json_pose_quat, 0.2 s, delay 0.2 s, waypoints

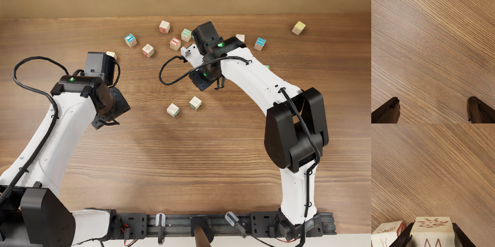R 447 -16 70, 23 19 -95, 68 -74 2, 30. L 315 251 125, 19 14 -97, 56 -83 0, 55. Camera 65 30 786, 31 1 -95, -1 -100 -1
{"right": {"position": [0.447, -0.016, 0.070], "rotation": [0.049, -0.920, -0.360, -0.145], "gripper": 0.030}, "left": {"position": [0.315, 0.251, 0.125], "rotation": [0.037, -0.949, -0.293, -0.114], "gripper": 0.055}}

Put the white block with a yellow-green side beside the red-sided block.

{"right": {"position": [0.404, 0.049, 0.072], "rotation": [0.075, -0.885, -0.425, -0.175], "gripper": 0.000}, "left": {"position": [0.316, 0.251, 0.125], "rotation": [0.042, -0.948, -0.295, -0.115], "gripper": 0.056}}
